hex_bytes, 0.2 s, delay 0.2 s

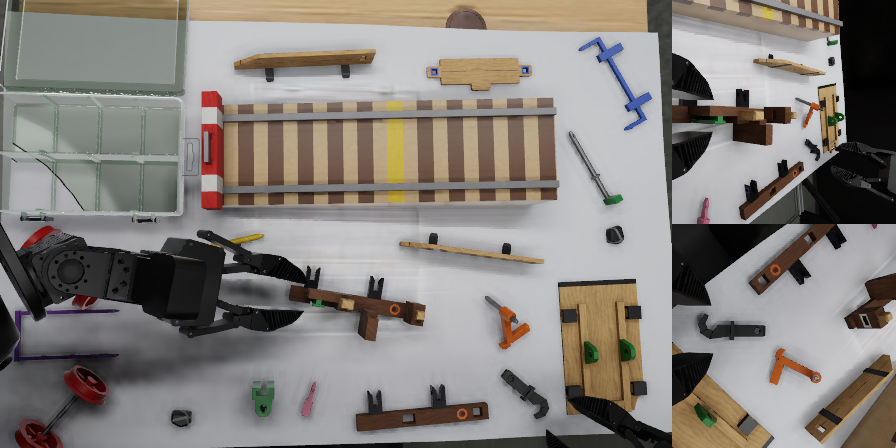R 326 652 -182, -39 86 33, 63 -1 77, 39. L 12 645 -35, 86 50 -14, -17 0 -99, 28. Camera 699, 9 99 7, 100 -9 0

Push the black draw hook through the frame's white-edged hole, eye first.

800800800800800800987800800800800800800B33
